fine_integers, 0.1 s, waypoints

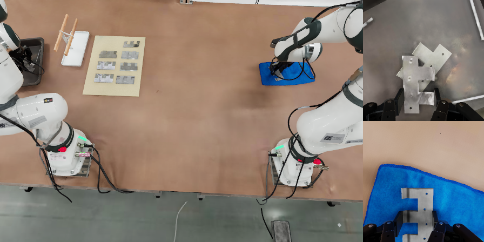R 460 -517 17, -1 1 -100, 36 -93 -1, 51. L 426 860 14, 0 7 -100, 98 -22 -2, 51. Camera -285 1 1067, 37 0 -93, 4 -100 2
45963,-51722,1701,-30820,-5710,162,5102,42622,86012,1428,-24068,-19294,-653,5128

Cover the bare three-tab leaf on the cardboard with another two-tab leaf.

45923,-51647,4620,-30930,-5634,94,3180,42525,85662,4192,-24073,-19249,-579,3180
